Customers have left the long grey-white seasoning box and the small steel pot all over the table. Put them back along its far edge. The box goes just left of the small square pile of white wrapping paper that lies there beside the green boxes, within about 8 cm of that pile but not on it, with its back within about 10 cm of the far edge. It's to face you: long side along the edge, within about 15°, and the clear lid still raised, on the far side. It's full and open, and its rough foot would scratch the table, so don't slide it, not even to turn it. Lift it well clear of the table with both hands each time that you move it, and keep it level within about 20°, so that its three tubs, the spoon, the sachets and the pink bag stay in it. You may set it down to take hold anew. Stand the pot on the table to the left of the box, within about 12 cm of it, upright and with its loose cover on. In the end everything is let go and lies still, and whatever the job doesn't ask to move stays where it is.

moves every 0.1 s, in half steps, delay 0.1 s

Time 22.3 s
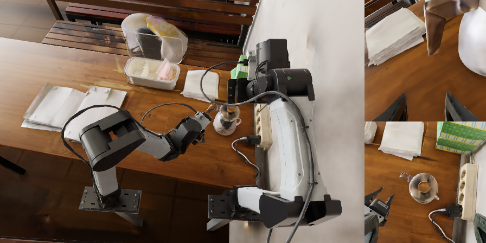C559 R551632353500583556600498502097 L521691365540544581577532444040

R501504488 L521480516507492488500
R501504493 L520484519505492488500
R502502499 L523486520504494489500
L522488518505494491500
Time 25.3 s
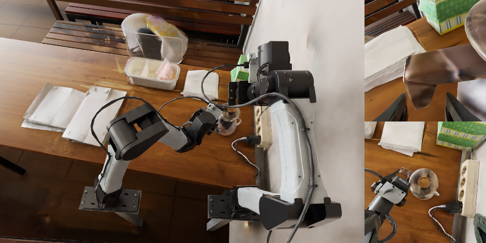C559 R551632351500584554600499502097 L533691377539537584582528450040

L501512515496504506500
L501514515497504508500
L500516513497504508500
L496514511497504508500
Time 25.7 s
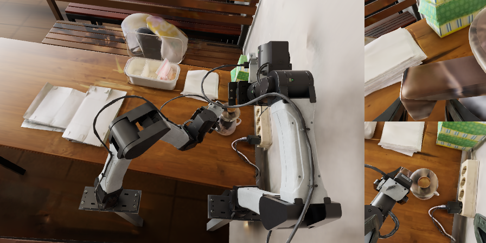C559 R551632351500584554600499502097 L535691379539537584582528450040

L494512505496504506500
L494510505496504506500
L494510505496504506500
L494510505496502506500
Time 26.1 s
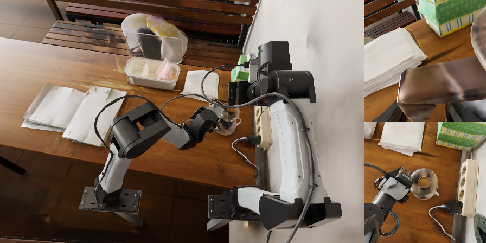C559 R551632351500584554600499502097 L535691379539537584581528449040

L495508504498502505500
L498504501
hold
hold
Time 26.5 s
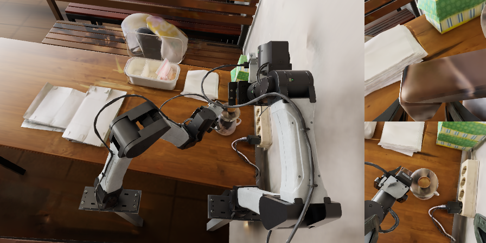C559 R551632351500584554600499502097 L534692379539539583580530448040

hold
hold
hold
L500500500500500500460
L500500500500500500460
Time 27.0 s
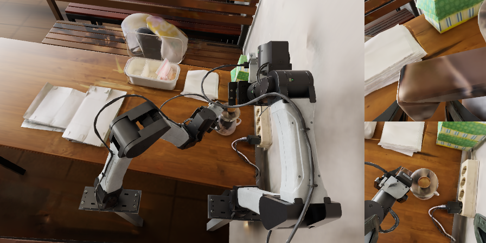C559 R551632351500584554600499502097 L534692379539539583580530448017

L500500500500500500483
L500500500500500500483
L500500500500500500483
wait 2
L500494500
L500488500
L500470500
L500452500
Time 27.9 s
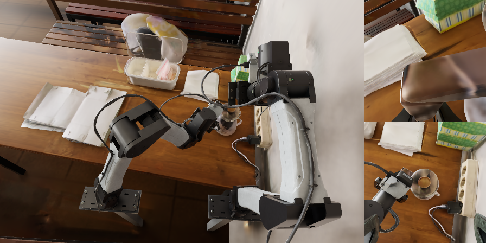C559 R551632351500584554600499502097 L534692380539539583580530448017

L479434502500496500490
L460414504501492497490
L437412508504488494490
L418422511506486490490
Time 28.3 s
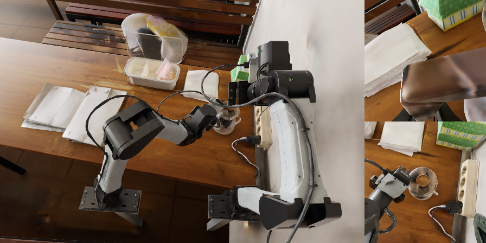C559 R551632351500584554600499502097 L529687380535543583579533449007

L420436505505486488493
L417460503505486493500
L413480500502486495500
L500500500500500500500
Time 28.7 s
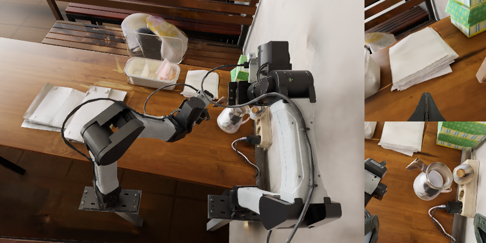C559 R551632351500584554600499502097 L518680382531540586584531455000

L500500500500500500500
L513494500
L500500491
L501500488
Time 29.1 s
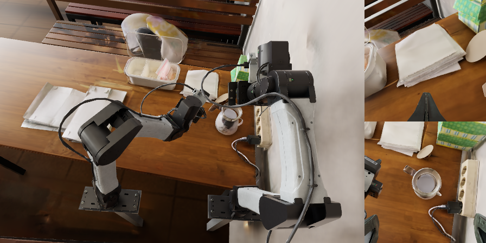C559 R551632351500584554600499502097 L516680384529540587585532457000

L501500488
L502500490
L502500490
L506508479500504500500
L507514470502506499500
